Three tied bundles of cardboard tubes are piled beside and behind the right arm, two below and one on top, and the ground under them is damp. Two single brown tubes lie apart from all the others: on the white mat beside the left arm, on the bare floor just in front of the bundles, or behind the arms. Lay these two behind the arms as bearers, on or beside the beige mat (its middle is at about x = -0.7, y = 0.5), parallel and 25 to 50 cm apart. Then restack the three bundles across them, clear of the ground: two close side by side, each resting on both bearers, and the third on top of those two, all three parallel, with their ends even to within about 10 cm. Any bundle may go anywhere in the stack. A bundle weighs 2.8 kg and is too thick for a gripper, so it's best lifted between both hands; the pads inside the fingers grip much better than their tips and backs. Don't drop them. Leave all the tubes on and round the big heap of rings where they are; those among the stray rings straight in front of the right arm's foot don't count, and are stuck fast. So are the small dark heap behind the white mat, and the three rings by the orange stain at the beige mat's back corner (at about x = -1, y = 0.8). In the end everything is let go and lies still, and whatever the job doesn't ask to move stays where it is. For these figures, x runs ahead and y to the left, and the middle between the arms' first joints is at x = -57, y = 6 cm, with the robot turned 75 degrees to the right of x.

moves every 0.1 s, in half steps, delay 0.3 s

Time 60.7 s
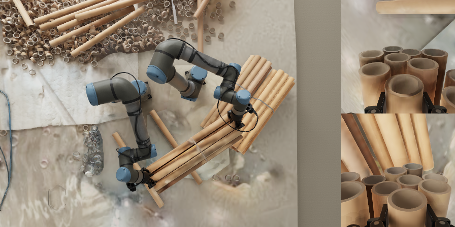C589 R606839231510583445546447429047 L475839146546583468454553571046

R476502480 L474504482
R476504482 L474506482
R476502480 L474506480
R474504480 L474506480
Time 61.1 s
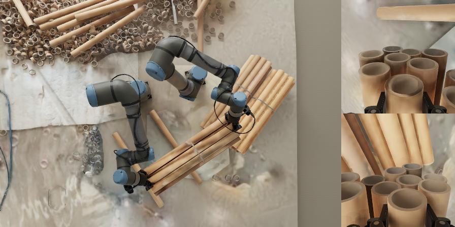C589 R601840227511583445546446429047 L471839143546583468454553571046

R483502486 L481504484
R483504486 L481504486
R481504484 L479504484
R476504480 L474506480
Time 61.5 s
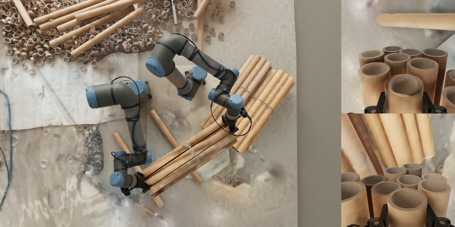C589 R597840224511583445546446429047 L466840139546583468454553571046

R476504480 L476506480
R476504482 L474506482498500500490
R476506480 L474506482
R476506482 L476506480
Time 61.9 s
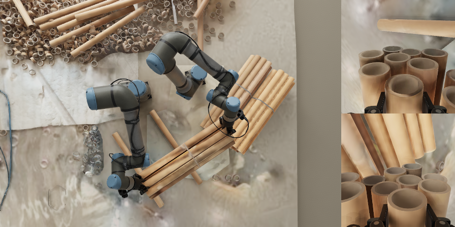C589 R593841221511583445546446429047 L462841136546583468454553571046

R476506480 L476506480
R483504486 L481506486
R483506486 L481506486
R483506484 L481508484
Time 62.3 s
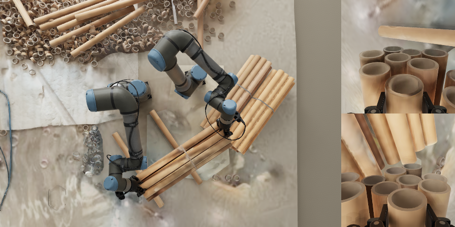C589 R588842217511583445546446429047 L457842133546582467454554570046

R476510480 L476510480
R478510480 L476512480
R476510482 L476512480
R477510482498500498490 L476512482
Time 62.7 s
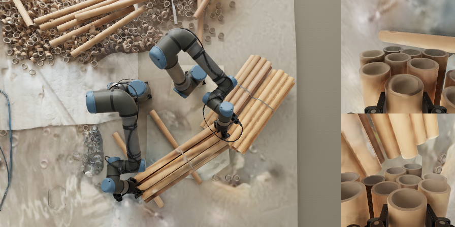C589 R584843214511583445546446429047 L454843130546582467454554570046

R477510482 L476512482
R478508480 L476512482
R485506487 L481508486
R485508487 L483510486
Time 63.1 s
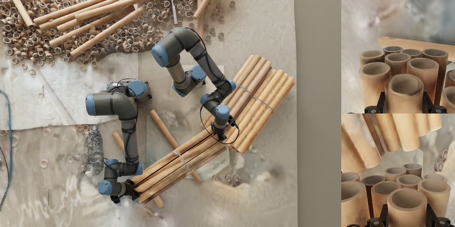C589 R580845211511582444546446429047 L449845126546582467454554570046

R485508485 L483512486
R478514480 L476518482
R478514480 L476516482
R479514482 L477516482
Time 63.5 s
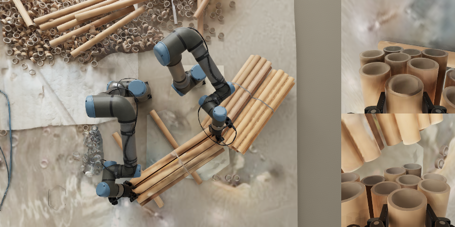C589 R576846208511582444545446429047 L446846123546582467454554570046

R479514482 L477516482
R479514482 L477516482
R480514480 L477516482500500498490
R487508487 L485512487
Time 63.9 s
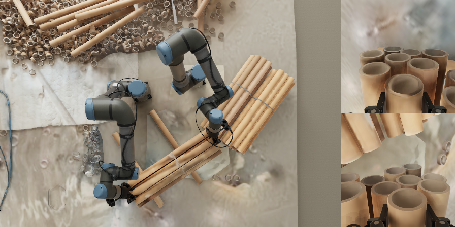C589 R572849205511582444545446429047 L441849120546582467454554570046

R487510487 L485512487
R485510485 L483512484
R480514480 L476518482
R480514480 L477518482
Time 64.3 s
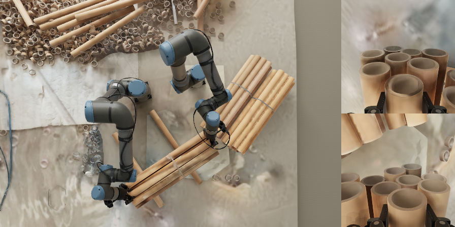C589 R568852202511582444545446429047 L438851117546582467455554570046

R480512480 L477518482
R482512480 L477516482
R482512480 L479516482
R482514480 L477516482
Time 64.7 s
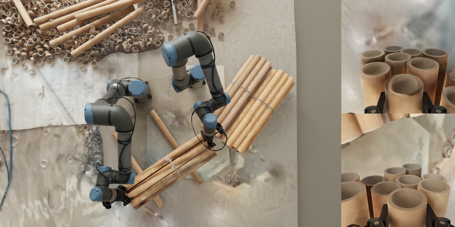C589 R565855199511582444545446429047 L434854114546582466455555570046

R487508485 L485514487
R487508485 L485514487
R487508485498498498490 L483514486
R481512482 L479516482
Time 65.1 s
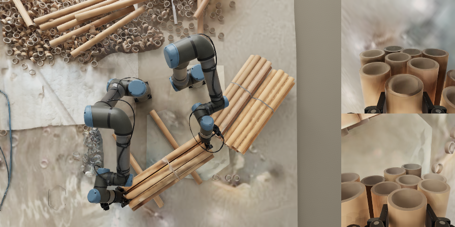C589 R561857196511582444545446429047 L430857111546582466455555570046

R485510483 L481516484
R487510485 L485516487
R489508485 L485514489
R491506487 L489512491498500500490
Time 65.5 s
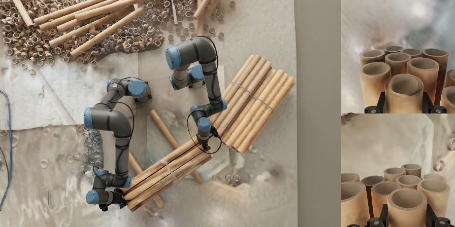C589 R558860193512582444546446430047 L427859108547582466454555570046

R495506490 L493512493
R499508494 L494514495
R498510496 L496518498
R498510496498500500490 L496516500
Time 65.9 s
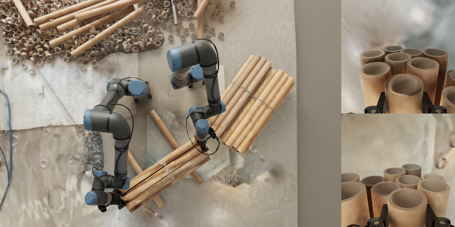C589 R555862191512582444546446430047 L425861106546582466455555570046

R500510496 L496514500
R500508496 L496514500
R500508498 L498516500
R500506498 L498514500
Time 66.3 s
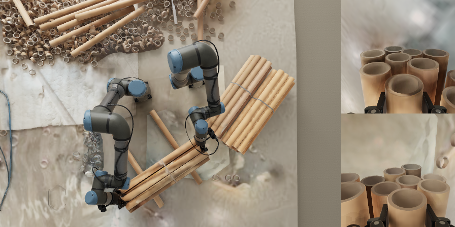C589 R555864190512582444546445430047 L424863105547581465455556570046

R500506498 L498512500
R500504498 L498512500
R500504498 L498510500
R500504498 L498510500
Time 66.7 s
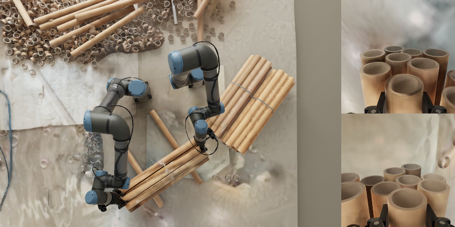C589 R554866190511582444546445430047 L424865105547581465455556570046

L498508500
R502502498 L498508500
R502502498 L500508500
R502504498498500498490 L500508500
